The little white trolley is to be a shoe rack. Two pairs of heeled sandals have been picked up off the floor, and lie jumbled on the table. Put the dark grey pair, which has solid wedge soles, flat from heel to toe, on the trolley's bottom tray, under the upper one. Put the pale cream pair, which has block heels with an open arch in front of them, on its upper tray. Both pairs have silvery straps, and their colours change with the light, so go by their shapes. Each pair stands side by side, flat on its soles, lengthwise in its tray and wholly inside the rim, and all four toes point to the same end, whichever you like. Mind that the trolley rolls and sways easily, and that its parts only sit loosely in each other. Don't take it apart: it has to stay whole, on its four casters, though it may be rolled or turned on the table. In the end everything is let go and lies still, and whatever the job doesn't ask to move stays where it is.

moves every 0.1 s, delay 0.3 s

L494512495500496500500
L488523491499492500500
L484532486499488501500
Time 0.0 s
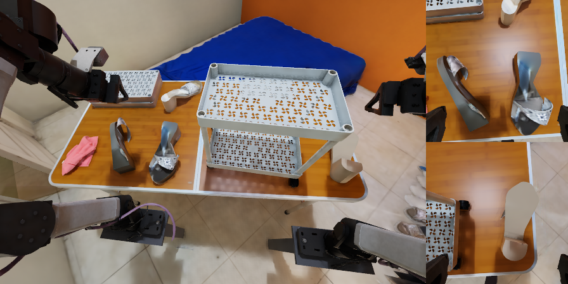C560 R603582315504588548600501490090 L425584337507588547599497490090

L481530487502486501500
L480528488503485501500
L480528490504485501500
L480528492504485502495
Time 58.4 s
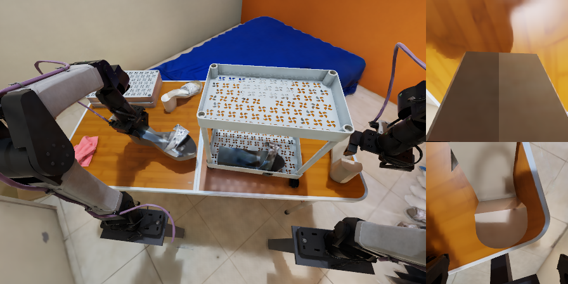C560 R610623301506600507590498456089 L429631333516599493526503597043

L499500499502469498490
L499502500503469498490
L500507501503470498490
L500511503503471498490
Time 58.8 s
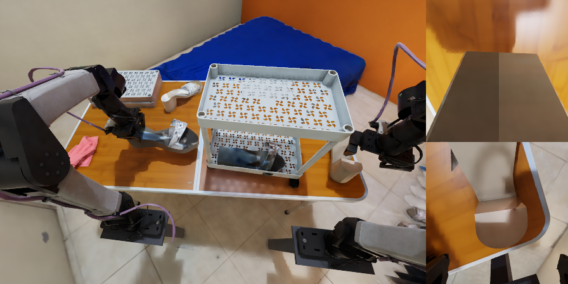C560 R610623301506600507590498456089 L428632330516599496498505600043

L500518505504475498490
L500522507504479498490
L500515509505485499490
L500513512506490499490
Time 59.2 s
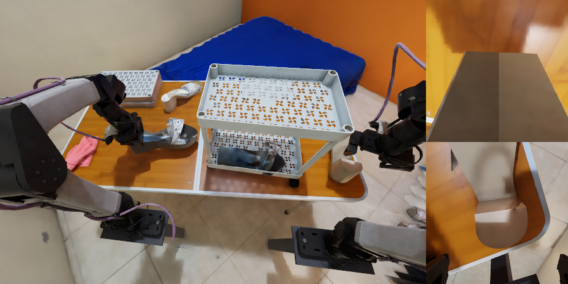C560 R610623301506600507590498456089 L428637328515599497472507596043

L500513512506494499490
L500515509505496499490
L500511507504498498490
L500509507504498498490
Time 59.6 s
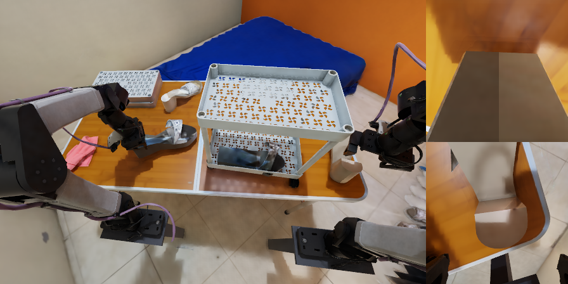C560 R610623301506600507590498456089 L428642328515599501461505592043

L501508507504499498490
L501510506503499498490
L501511505503499498490
L501511505503499499490
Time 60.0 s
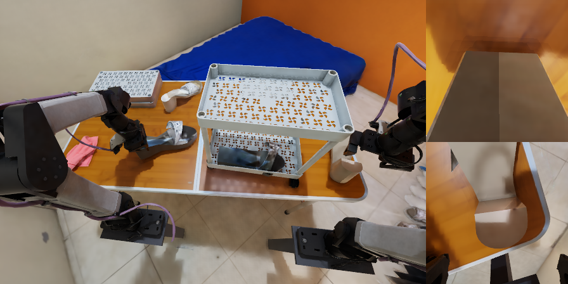C560 R610623301506600507590498456089 L428645329515599502460504592043

L500512504
L499509505
L499507505
L499505504
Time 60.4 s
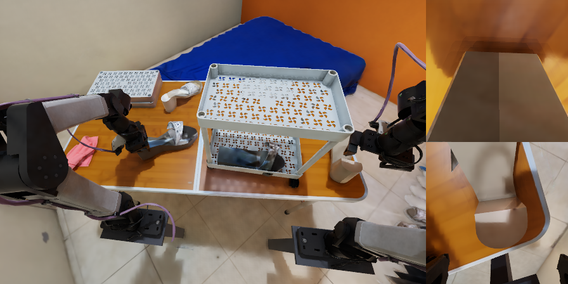C560 R610623301506600507590498456089 L429648329516599503460504592043

L499505504
L499504504
L499504504
L499503504
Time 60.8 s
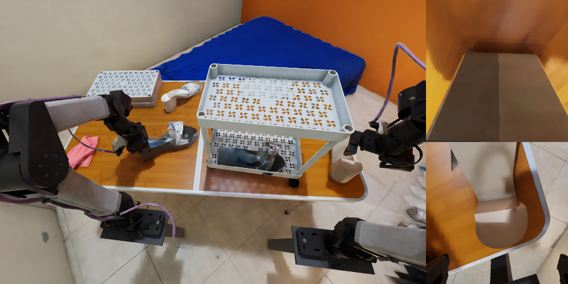C560 R610623301506600507590498456089 L429648329517599503460504592043

L499502503
L499501502
L499501502
L499500502
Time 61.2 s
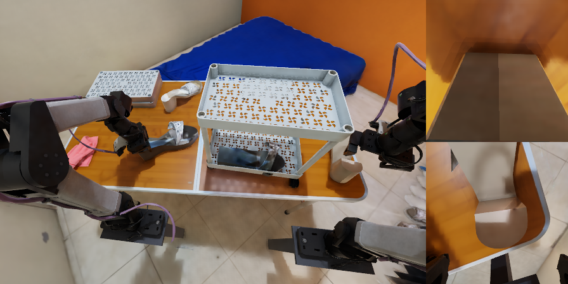C560 R610623301506600507590498456089 L429649329517598504460504592043

L499500502
hold
hold
hold
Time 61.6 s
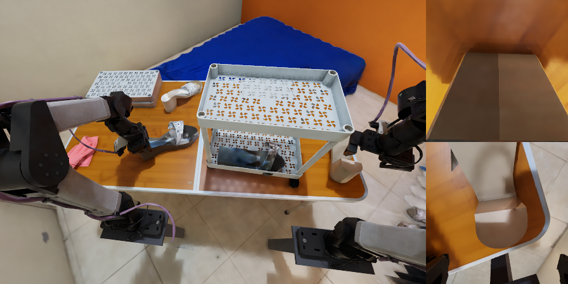C560 R610623301506600507590498456089 L429650330517598504460503592043

hold
L499499499499500500540
L499499499499500500540
L498489498499500500540
